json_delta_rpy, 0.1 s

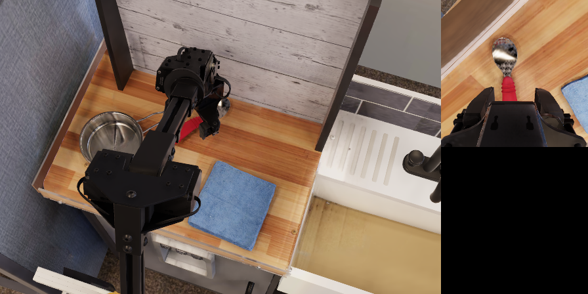R 370 62 38, -3 2 -100, -63 -78 1, 46. Camera 10 -98 873, 36 12 -92, 33 -94 0

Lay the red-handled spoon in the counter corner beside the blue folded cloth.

{"arm": {"position": {"x": -0.7, "y": 0.7, "z": -3.3}, "grip": 0.88}}
